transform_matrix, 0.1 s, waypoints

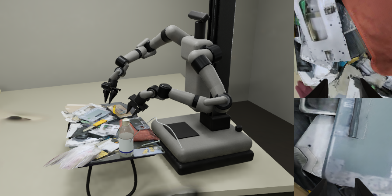R 472 -206 112, 35 21 -91, 75 -65 14, 24. L 423 89 138, 43 -36 -83, -57 60 -56, 28. Camera 921 1696 840, -32 -88 -34, -94 35 0
right matrix: 0.559 0.751 0.352 0.472 0.734 -0.645 0.210 -0.206 0.385 0.141 -0.912 0.112; gripper: 0.024
left matrix: -0.695 -0.575 0.431 0.423 -0.717 0.599 -0.357 0.089 -0.053 -0.558 -0.828 0.138; gripper: 0.028

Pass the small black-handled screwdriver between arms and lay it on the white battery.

right matrix: 0.620 0.659 0.426 0.504 0.626 -0.742 0.240 -0.200 0.474 0.118 -0.873 0.098; gripper: 0.023
left matrix: -0.483 -0.629 0.609 0.463 -0.873 0.296 -0.387 0.046 0.063 -0.719 -0.692 0.137; gripper: 0.027
